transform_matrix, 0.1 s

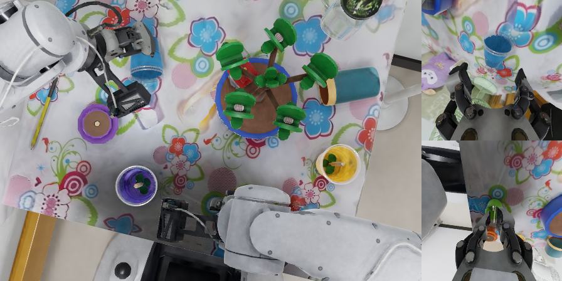R 200 8 87, -8 13 -99, 99 11 -7, 13. L 453 254 99, 28 -31 -91, -53 74 -42, 93. Camera 281 65 849, 6 0 -100, 24 -97 2
right matrix: -0.103 0.991 -0.083 0.200 0.985 0.113 0.128 0.008 0.136 -0.069 -0.988 0.087; gripper: 0.013
left matrix: -0.800 -0.529 0.284 0.453 -0.598 0.739 -0.310 0.254 -0.046 -0.418 -0.907 0.099; gripper: 0.093

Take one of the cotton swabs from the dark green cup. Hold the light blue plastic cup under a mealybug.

right matrix: -0.105 0.992 -0.076 0.204 0.986 0.114 0.122 0.007 0.129 -0.062 -0.990 0.087; gripper: 0.012
left matrix: -0.848 -0.456 0.270 0.453 -0.523 0.804 -0.284 0.248 -0.088 -0.382 -0.920 0.093; gripper: 0.092
